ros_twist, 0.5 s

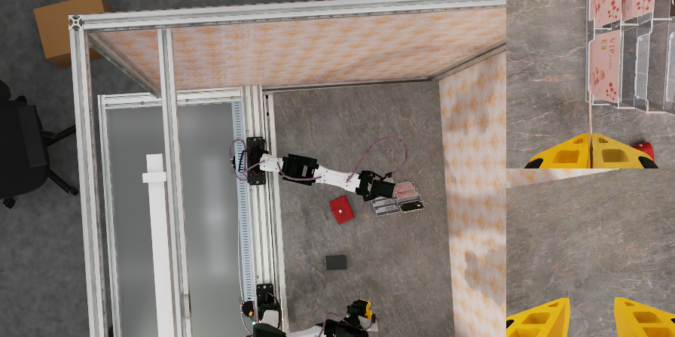R 388 -292 162, 76 27 -59, 15 -96 -25, 31. L 444 168 123, 36 -12 -93, 16 -97 19, 0. Camera -54 286 2000, 2 -1 -100, 100 -7 2

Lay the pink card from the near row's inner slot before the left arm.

right_twist: {linear: {x: 0.000, y: 0.000, z: 0.000}, angular: {x: 0.00, y: 0.00, z: 0.00}}
right_gripper: {position: 0.032}
left_twist: {linear: {x: -0.203, y: 0.148, z: -0.062}, angular: {x: -0.81, y: 0.03, z: -0.02}}
left_gripper: {position: 0.000}
